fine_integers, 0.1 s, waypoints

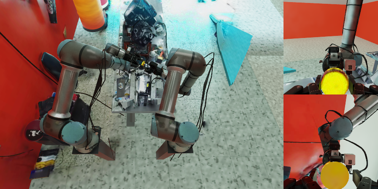R 618 -75 229, 25 90 36, -10 -35 93, 73. L 620 -68 234, -25 -90 -35, -96 27 0, 54. Camera -189 -34 1203, 47 -2 -88, -1 -100 2
61823,-7536,22945,2273,16412,24009,7253,62030,-6826,23423,12302,-16166,8457,5354

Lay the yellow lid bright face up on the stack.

61815,-7756,22860,2289,16410,24063,7226,62061,-6627,23517,12373,-16273,8466,1364
